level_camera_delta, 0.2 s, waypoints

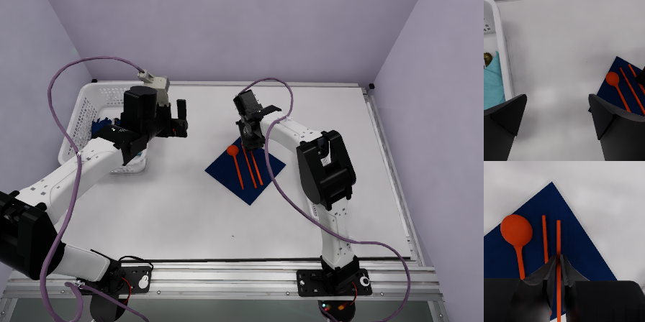R 40 830 567, -11 89 44, 97 0 25, 4. L -198 664 541, 17 51 84, 99 -7 -15, 86. Camera 869, 1 85 52, 100 -1 0

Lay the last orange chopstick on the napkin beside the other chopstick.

R500523499500501501513 L500500500500500500501
